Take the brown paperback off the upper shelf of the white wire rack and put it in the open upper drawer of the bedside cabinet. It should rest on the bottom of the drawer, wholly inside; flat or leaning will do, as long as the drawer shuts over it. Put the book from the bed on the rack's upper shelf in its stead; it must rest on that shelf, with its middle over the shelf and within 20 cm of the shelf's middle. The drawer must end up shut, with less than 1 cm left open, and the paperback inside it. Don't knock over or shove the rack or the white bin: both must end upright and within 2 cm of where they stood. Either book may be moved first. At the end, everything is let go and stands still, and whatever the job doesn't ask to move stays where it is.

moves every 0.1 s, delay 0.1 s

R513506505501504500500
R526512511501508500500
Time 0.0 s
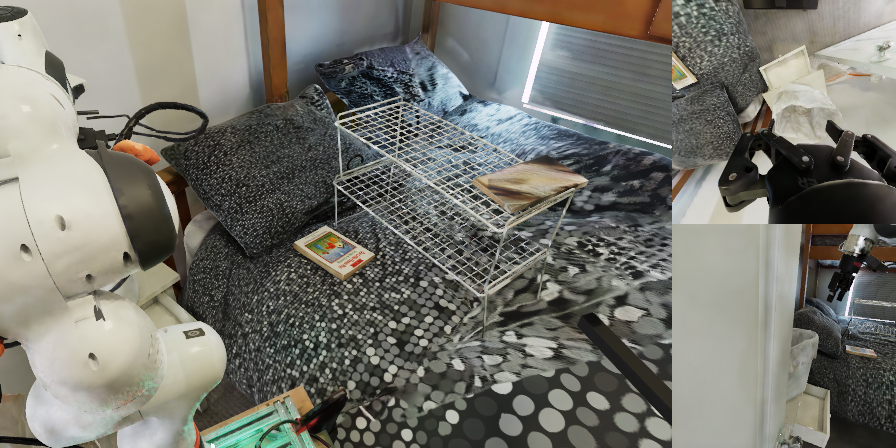C538 R369632448487597522410498456088e437568328

R538517516502511500500
R535514515503510500500
R536514515503511500500
R537514514504511500500
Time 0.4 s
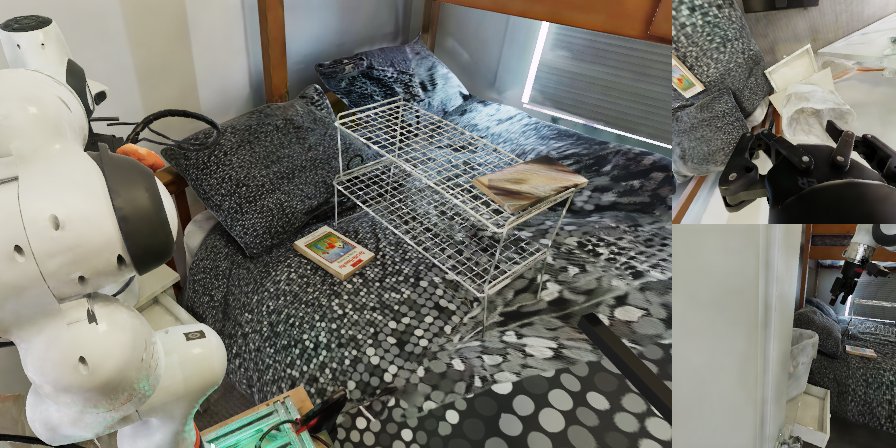C538 R379637453489597523406498465088e437568328

R542516516504513500500
R535513512504510500500
R537513512504511500500
R538513513504512500500
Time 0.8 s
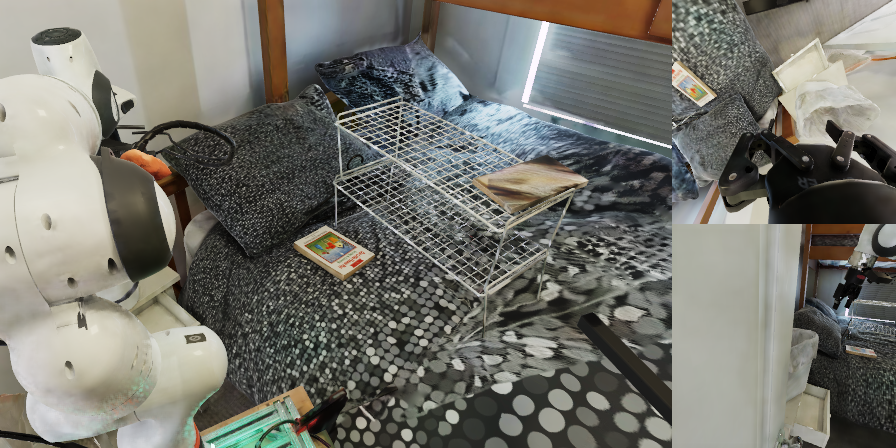C538 R390643458492596526403498476088e436568328

R542515515505513499500
R535512511504510499500
R536513512504511499500
R537514514504512500500
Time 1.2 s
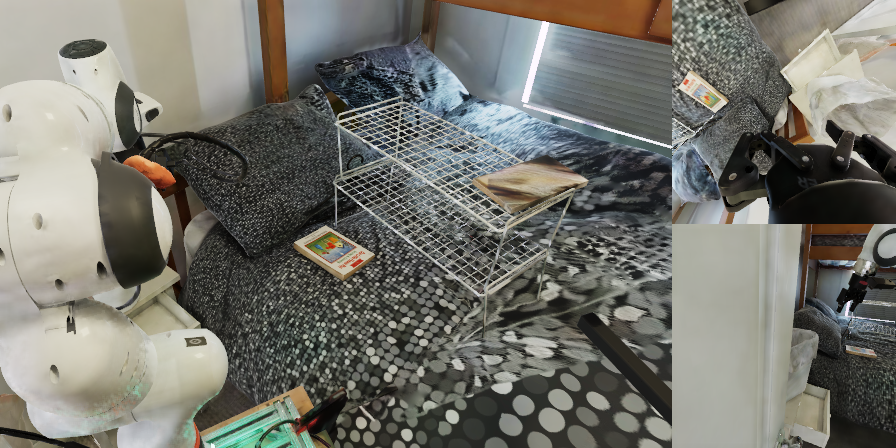C538 R399646461494596528401499485088e435568328

R542516517504513500500
R534514514503510500500
R535515515503510499500
R536516517503511499500
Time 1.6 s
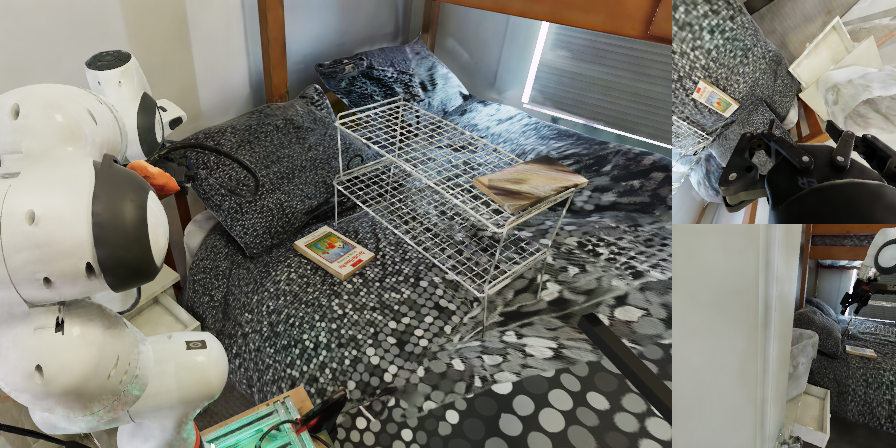C538 R411651465498595531400499497088e434567329

R541518519504513499500
R534515516503511499500
R535516516503511499500
R536516517503511499500
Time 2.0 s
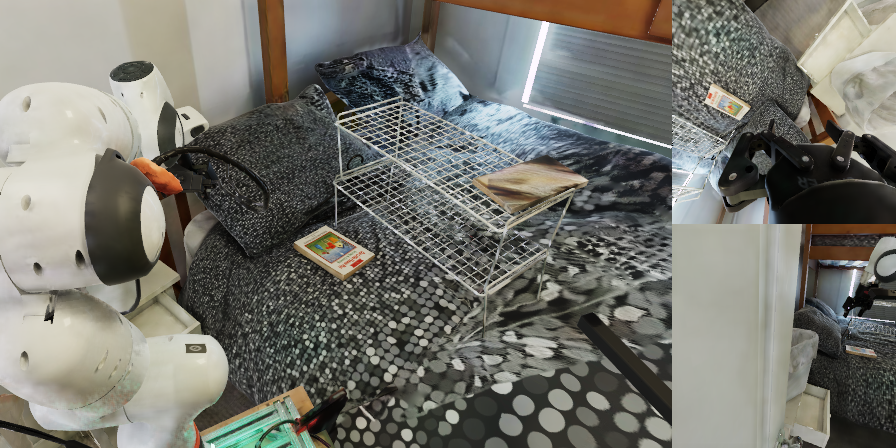C538 R420655469501595532400499507088e433566332

R541518519503512499500
R534515516503510500500
R535516517502510500500
R536517518503510499500
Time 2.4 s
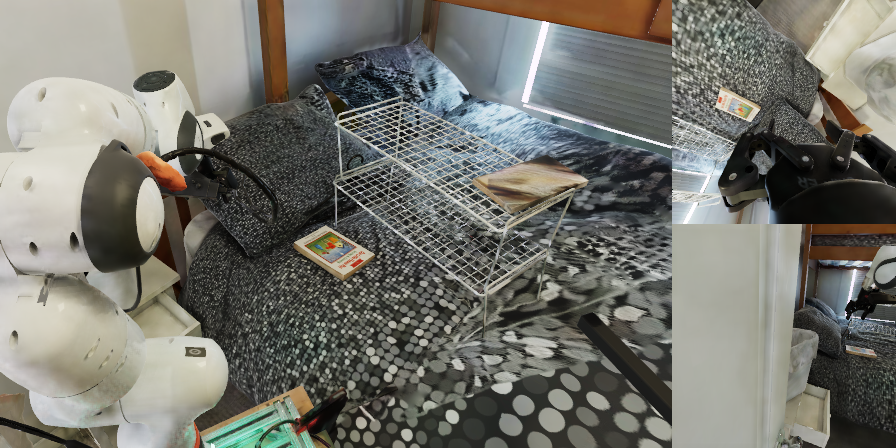C538 R430660473504594534401498517088e432566337

R540518521503511499500
R533515518502509499500
R535516519502510499500
R536516522502510499500
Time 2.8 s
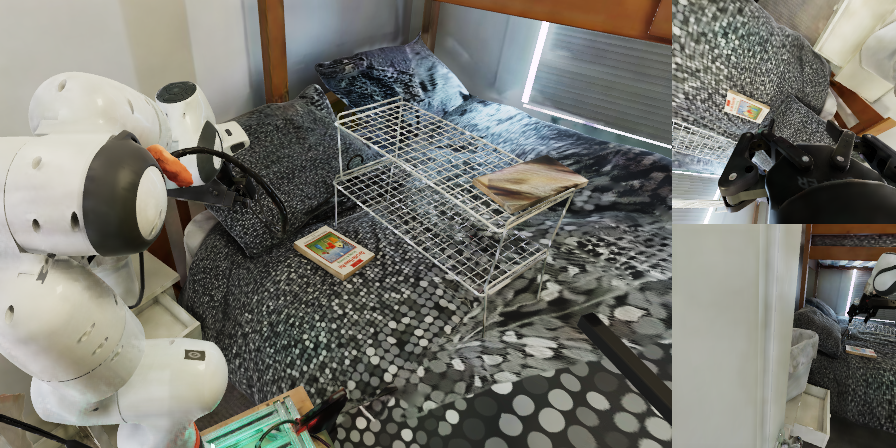C538 R440666476507594535403498526088e431565343

R541517525503511499500
R534513522502509499500
R535515524502509499500
R536516525502509499500
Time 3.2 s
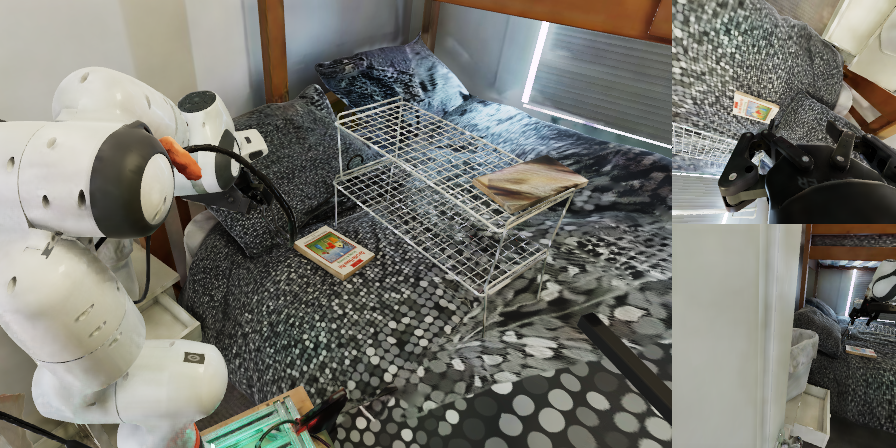C538 R450671481511593535407497535088e432565352

R541518527502510499500
R535514523502508498500
R536516525502508498500
R536517526502508499500
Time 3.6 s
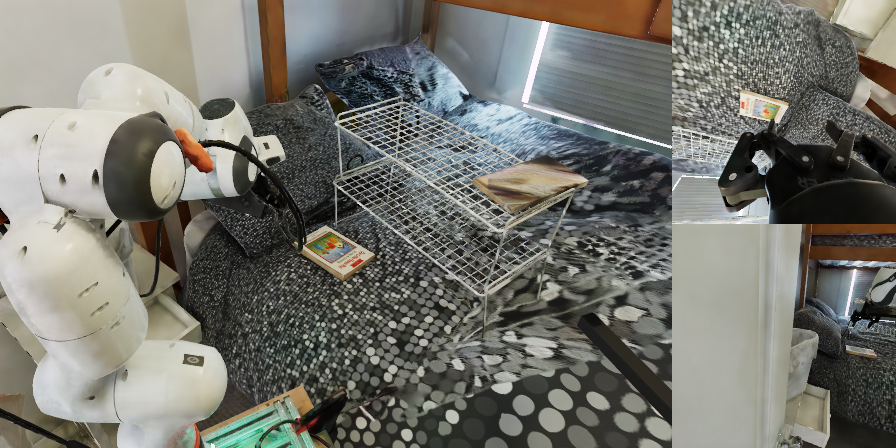C538 R459676486513593535409497542088e433566359

R540519528502509499500
R534516524501507499500
R534517526501507499500
R534518528502507499500
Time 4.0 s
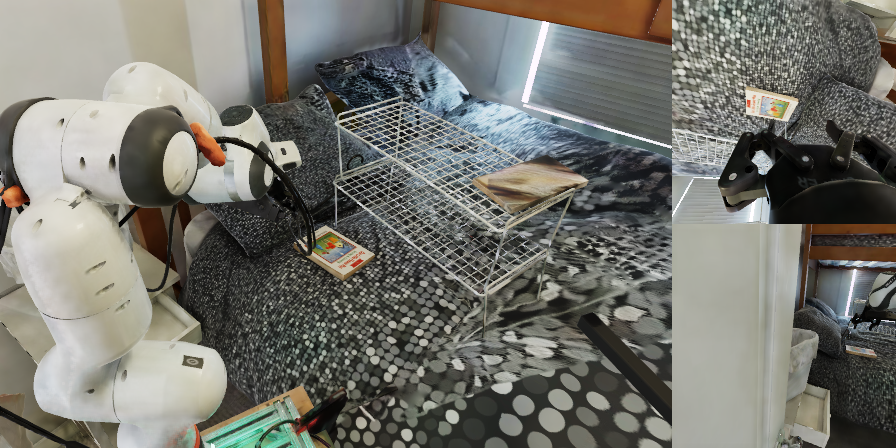C538 R468682490516593534412498548088e434568369

R538520530502508500500
R532517526502507500500
R533519527502507500500
R533520528502506500500
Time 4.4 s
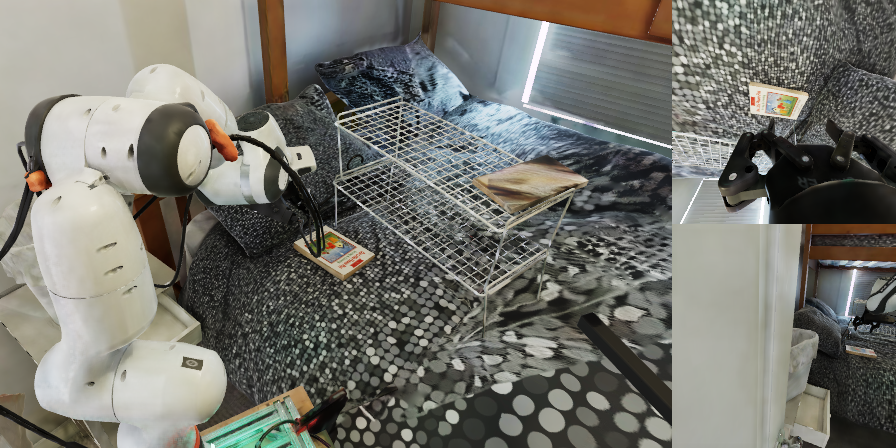C538 R478688496519592534416498554088e436572379

R537522530502507500500
R531518527501505500500
R533519528501505499500
R534520530501504499500
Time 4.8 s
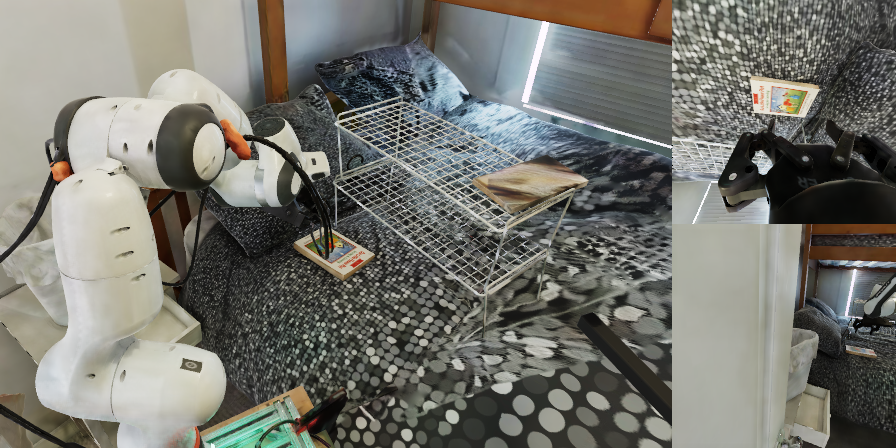C538 R486694501521592532419498559088e438576387

R537522532501505500500
R531518527501504500500
R532520528501503500500
R533521529501503500500
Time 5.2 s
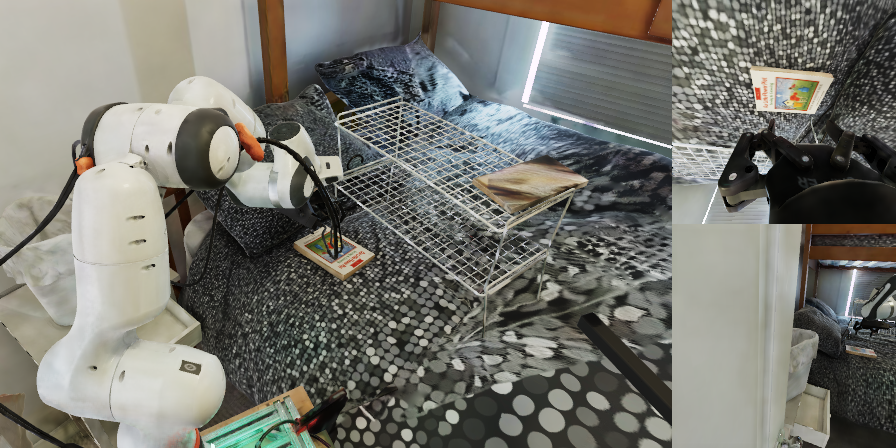C538 R495700507523592531423498563088e441582395

R535523532502503500500
R529519528
R528522528501502500500
R526523528501502500500
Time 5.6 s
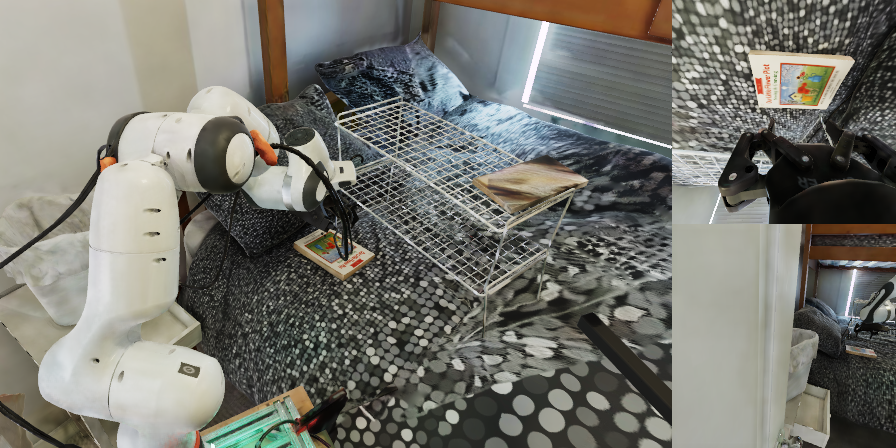C538 R504707513525592530425498567088e445590403

R524522527
R522520525501502500500
R517519521
R512516518
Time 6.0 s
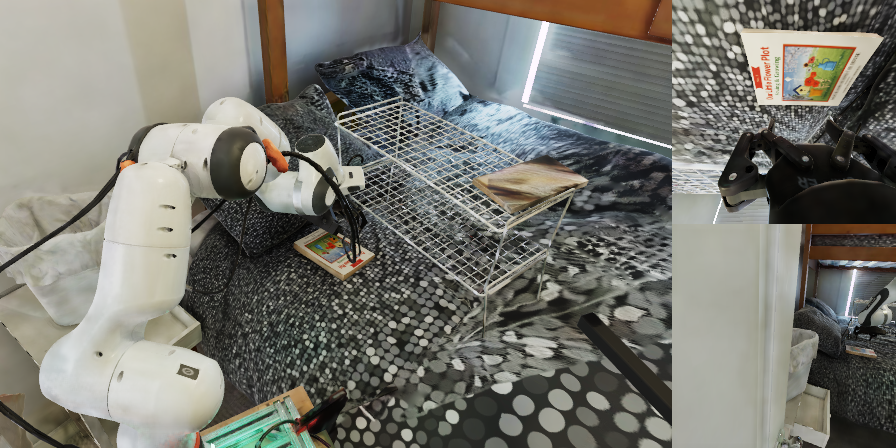C538 R510713517526592530427498568088e447596409

R508514515
R506511513
R506509512
R505507511
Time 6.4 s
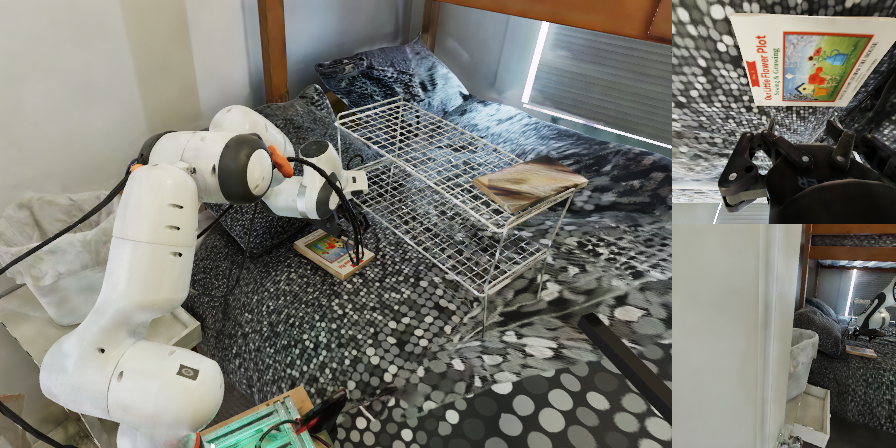C538 R511717519526592530427499568088e449600411

R505507511
R505507510
R504505509
R504503508
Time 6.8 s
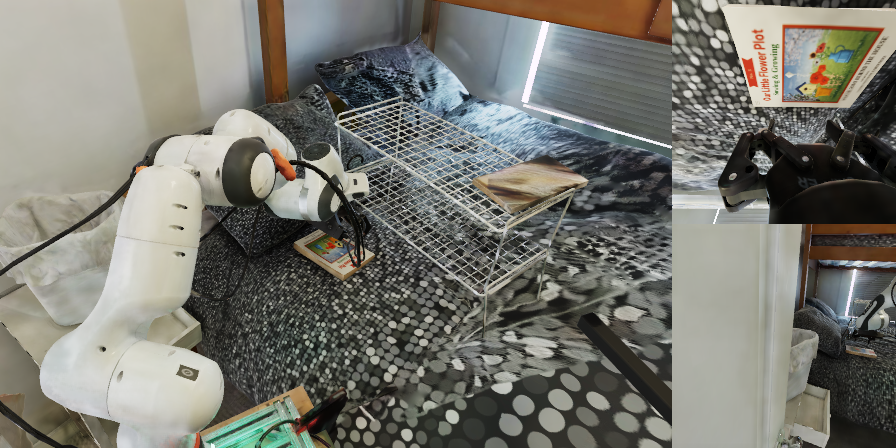C538 R512720520526592529427499568088e449602413

R503500508
R502499507
R502498507
R501498506
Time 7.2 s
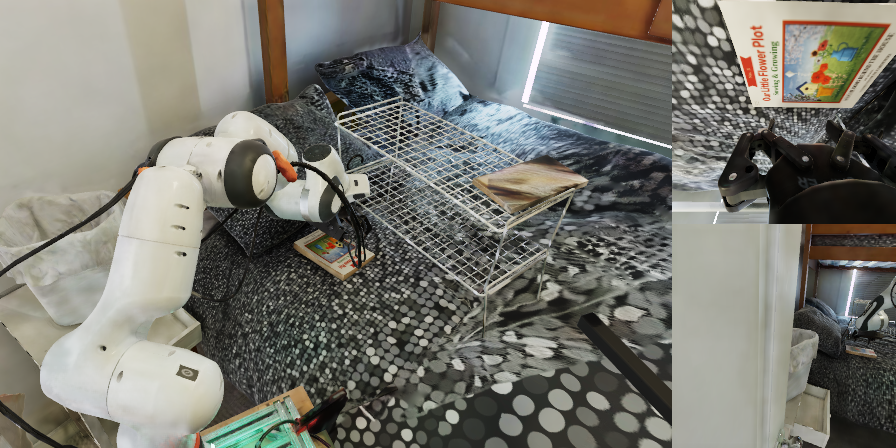C538 R512720521526592529427499568088e450603413

R501498506
R501499506
R501499506
R501499506
R502498506
R502498505
R502499505
R501499504
R501499504
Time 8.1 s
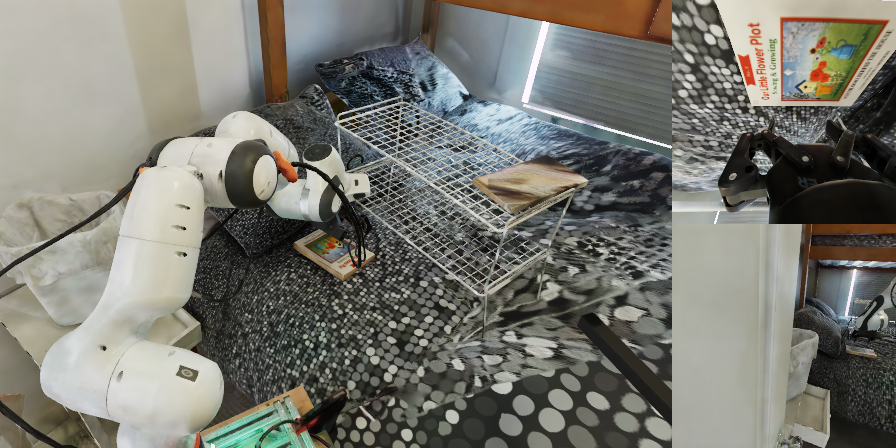C538 R512720521526592530427498569088e450603413

R501499503
R501499503
R501499503
R501499503
R501499503
R501499503
R501500502
hold
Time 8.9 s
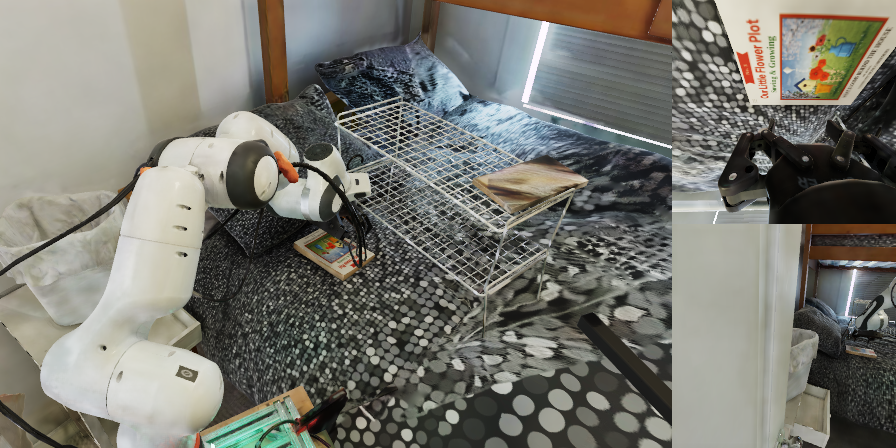C538 R512720522525592531427497568088e450603413

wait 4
R502506504
R505512508
R506517510
R507519510501500499500
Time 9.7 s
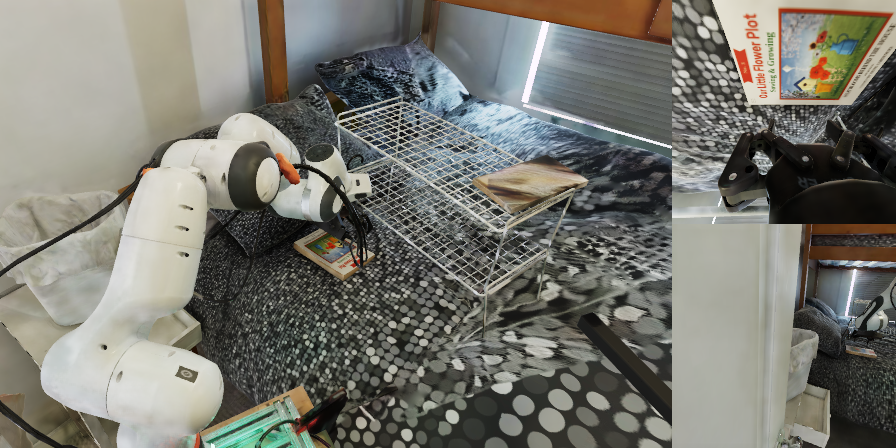C538 R513722523525592531427497568088e451605414

R506516508
R504513507
R502510505
R501508504
